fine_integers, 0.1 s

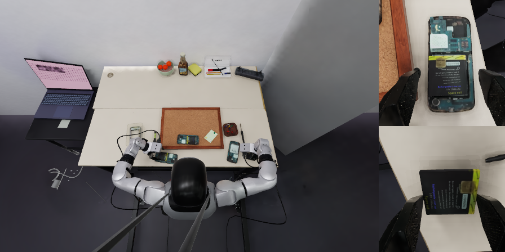R 234 -360 38, -3 0 -100, 98 -17 -3, 53. L 232 174 50, -12 -62 -77, -99 16 2, 60. Camera -46 -2 1002, 44 1 -90, 1 -100 -1
23436,-36022,3783,-23918,-20078,269,5339,23180,17376,5009,16619,-19308,5674,5976

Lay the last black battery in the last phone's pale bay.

23615,-36111,4248,-24087,-19910,69,1292,23180,17367,5007,16605,-19314,5672,5929
